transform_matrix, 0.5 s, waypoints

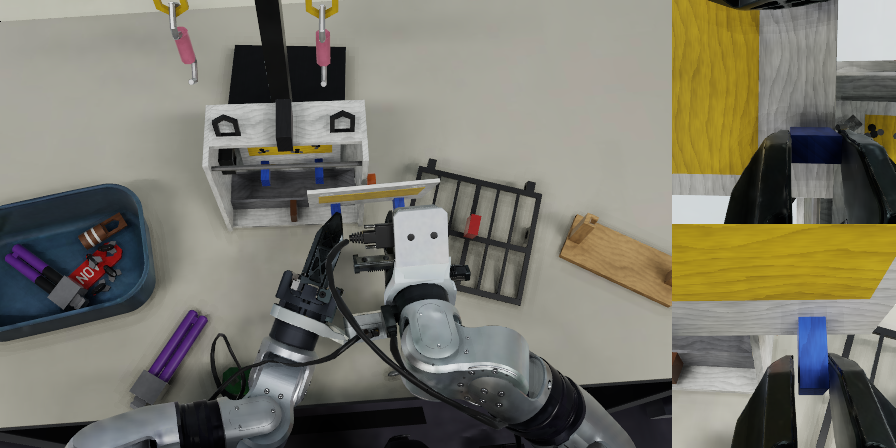R 324 -79 139, 92 3 -39, 4 -100 1, 12. L 322 -12 137, 87 -39 29, 32 1 -95, 18. Camera 64 3 709, 41 -2 -91, -6 -100 0
right matrix: 0.392 0.041 0.919 0.324 0.022 -0.999 0.035 -0.079 0.920 0.007 -0.392 0.139; gripper: 0.012
left matrix: -0.371 0.320 0.872 0.322 -0.919 0.009 -0.394 -0.012 -0.134 -0.947 0.291 0.137; gripper: 0.018

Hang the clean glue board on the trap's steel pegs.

right matrix: 0.447 0.231 0.864 0.288 0.169 -0.970 0.172 -0.089 0.879 0.069 -0.473 0.152; gripper: 0.026
left matrix: -0.369 0.320 0.873 0.322 -0.920 0.009 -0.392 -0.009 -0.134 -0.947 0.291 0.137; gripper: 0.000
